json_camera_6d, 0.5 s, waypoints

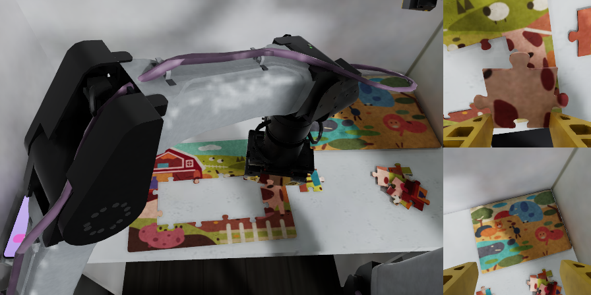R 306 -198 430, 14 -7 99, 98 16 -12, 63. L 88 52 550, -3 56 83, 99 12 -5, 43. Camera 571, 2 -56 -83
{"right": {"position": [0.306, -0.198, 0.430], "rotation": [0.146, -0.985, -0.095, 0.980, 0.157, -0.123], "gripper": 0.063}, "left": {"position": [0.088, 0.052, 0.550], "rotation": [0.128, -0.817, 0.562, 0.991, 0.123, -0.047], "gripper": 0.043}}

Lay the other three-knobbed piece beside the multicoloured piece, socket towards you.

{"right": {"position": [0.306, -0.198, 0.430], "rotation": [0.146, -0.985, -0.094, 0.980, 0.157, -0.122], "gripper": 0.062}, "left": {"position": [0.163, 0.084, 0.525], "rotation": [-0.005, -0.822, 0.569, 1.000, 0.013, 0.027], "gripper": 0.039}}
